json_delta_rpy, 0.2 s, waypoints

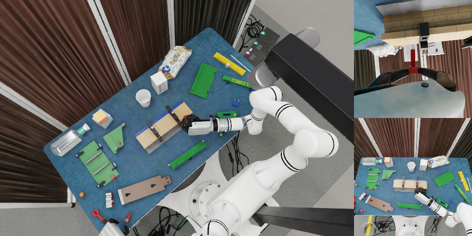R 407 -68 126, 91 -7 -40, 11 99 8, 14, tips -10 81 127, -8 119 133, -15 88 81, -33 87 76, -52 92 73. L 222 440 93, 13 -33 -94, 93 36 0, 26, tips -7 73 137, -5 123 144, 6 89 89, 23 90 84, 42 97 82. Camera 139 207 1201, 26 -21 -94, -64 -77 0

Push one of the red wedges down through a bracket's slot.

{"right": {"position": {"x": 5.9, "y": 15.0, "z": -0.1}, "rotation": {"roll": -2.6, "pitch": -1.9, "yaw": 3.0}, "grip": 0.00, "thumb": {"thumb_x": 0.0, "thumb_y": -0.2, "thumb_z": 0.1}, "index": {"index_x": -0.1, "index_y": 0.7, "index_z": 0.3}}, "left": {"position": {"x": 0.4, "y": -0.1, "z": 0.1}, "grip": 0.32, "thumb": {"thumb_x": 0.0, "thumb_y": 0.6, "thumb_z": -0.2}, "index": {"index_x": 0.0, "index_y": -0.6, "index_z": -0.2}}}
